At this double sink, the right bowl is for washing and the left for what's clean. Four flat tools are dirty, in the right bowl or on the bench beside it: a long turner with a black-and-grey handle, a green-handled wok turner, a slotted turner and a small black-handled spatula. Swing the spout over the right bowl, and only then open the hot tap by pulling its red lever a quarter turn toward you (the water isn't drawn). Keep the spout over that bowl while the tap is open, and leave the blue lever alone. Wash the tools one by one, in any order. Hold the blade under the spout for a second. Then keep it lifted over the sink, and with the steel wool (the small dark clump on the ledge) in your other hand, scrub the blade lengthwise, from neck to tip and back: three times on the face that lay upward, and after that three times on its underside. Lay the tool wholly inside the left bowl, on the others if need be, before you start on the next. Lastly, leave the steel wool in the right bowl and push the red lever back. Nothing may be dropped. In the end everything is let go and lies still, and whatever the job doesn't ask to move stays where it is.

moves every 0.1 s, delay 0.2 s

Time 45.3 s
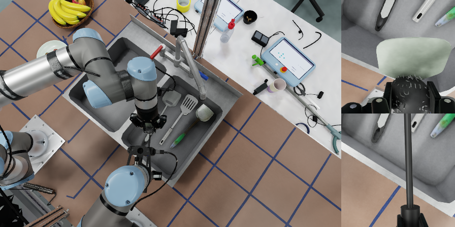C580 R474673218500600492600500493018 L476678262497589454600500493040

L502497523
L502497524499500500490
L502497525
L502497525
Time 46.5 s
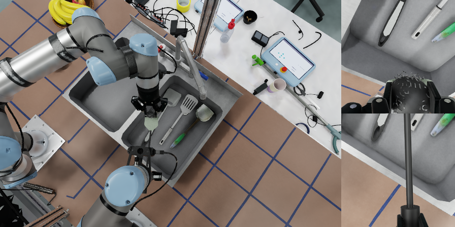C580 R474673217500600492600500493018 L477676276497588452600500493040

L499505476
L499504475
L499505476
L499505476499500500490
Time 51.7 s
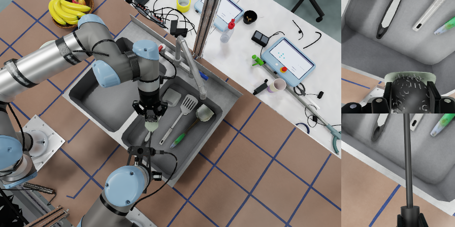C580 R474673218500600492600500493018 L477681272496584445600500493040

L500501502499500500490
L500502493
L499503486
L499503480
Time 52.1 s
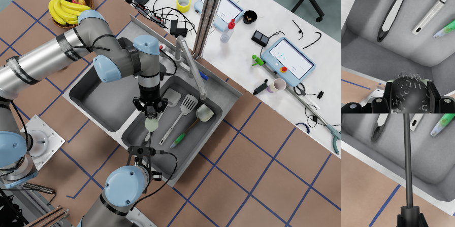C580 R474673217500600492600500493018 L477681275496583445600500493040

L499502476499500500490
L499502475
L499503475
L499503475
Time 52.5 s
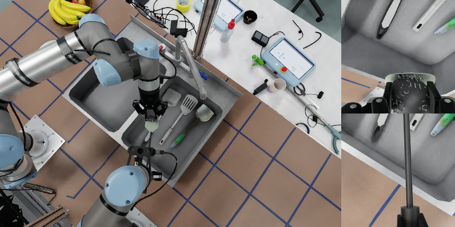C580 R474673217500600492600500493018 L477682271496583444600500493040

L499503475
L499503475499500500490
L499503475
L499503475
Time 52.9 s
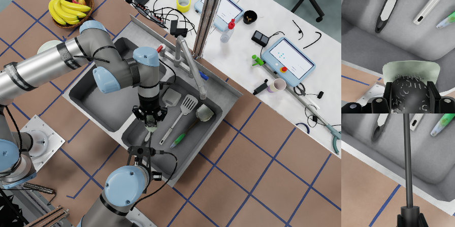C580 R474673217500600492600500493018 L477683266496583444600500493040

L498503475
L499497482
L499491489
R500500500501501506490 L498485496499498496490
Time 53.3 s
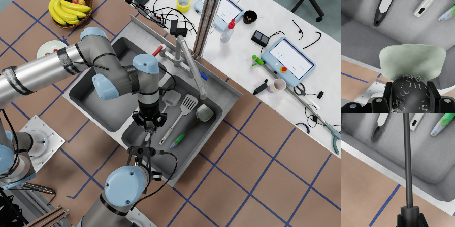C580 R474673217500600492600500493018 L476684260496582443600500493040

R500500500501501512490 L496481500499496491490
R500500500502502517490 L494478502499494488490
R500499500503503522490 L491479504499493484490
R500499500504503525490 L489479504499492481490
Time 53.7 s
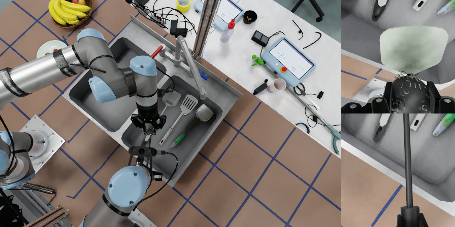C580 R474673217496600492600503493018 L476681258498582443600497494040

R500499500504503522490 L490482504500494483490
R500499500505503524490 L489483503500494481490
R500499500505504526490 L487484503501494480490
R500499500504503522490 L489487502500495483490
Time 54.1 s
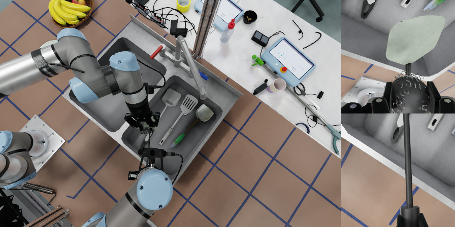C580 R474673217475597496597524491018 L473676259515580443598482500040

R500498501504503524490 L487487502501495481490
R500498501505504526490 L486487502501495480490
R500499501504503521490 L489490502501496483490
R500499500504503524490 L488490501501496481490
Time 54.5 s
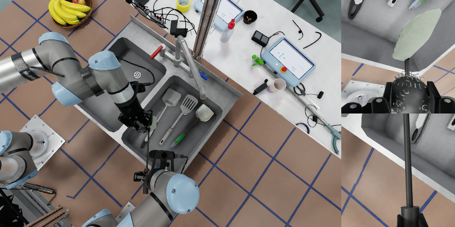C580 R474673217456590500589543489018 L470673260530577444594467504040

R500499500504504525490 L487491501501496480490
R500499500504503521490 L489493501501497484490
R500498500504503523490 L489493501502497481490
R499498501504504525490 L488494501502498480490
